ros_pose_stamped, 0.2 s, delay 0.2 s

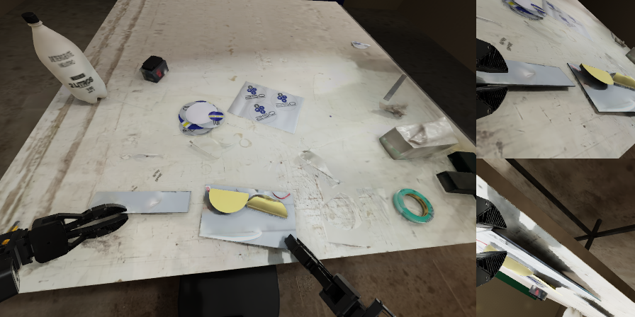R 180 -161 33, 79 43 -43, 11 60 79, 28. L 274 298 30, 44 -76 -49, -76 -2 -65, 17. Camera 161 15 520, 50 -8 -86, -6 -100 6
right_pose: {position: {x: 0.1805, y: -0.1613, z: 0.0328}, orientation: {x: 0.241, y: 0.812, z: 0.376, w: 0.376}}
right_gripper: {position: 0.0276}
left_pose: {position: {x: 0.2741, y: 0.2981, z: 0.0302}, orientation: {x: 0.507, y: -0.698, z: 0.504, w: 0.051}}
left_gripper: {position: 0.0169}

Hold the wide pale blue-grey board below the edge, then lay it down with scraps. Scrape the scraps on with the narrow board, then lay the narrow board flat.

right_pose: {position: {x: 0.1777, y: -0.1793, z: 0.0331}, orientation: {x: 0.215, y: 0.848, z: 0.298, w: 0.383}}
right_gripper: {position: 0.0283}
left_pose: {position: {x: 0.2595, y: 0.2981, z: 0.0345}, orientation: {x: 0.507, y: -0.697, z: 0.504, w: 0.051}}
left_gripper: {position: 0.0311}
